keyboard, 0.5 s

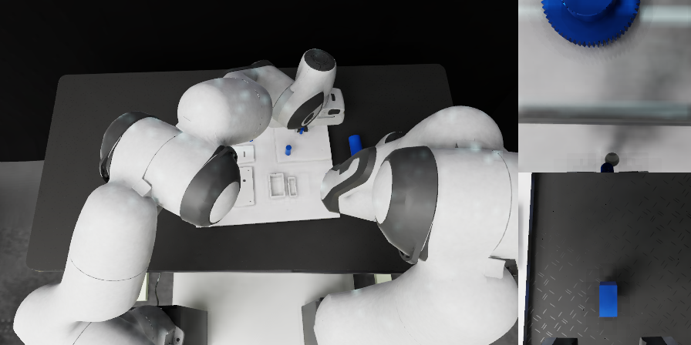R 264 990 318, -1 100 0, 99 1 14, 30. L 105 1004 508, -5 100 -7, 100 6 8, 11. Camera 1057, -1 94 35, 100 1 0

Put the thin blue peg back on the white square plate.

R> f1 s1 L> d1 f1 x11
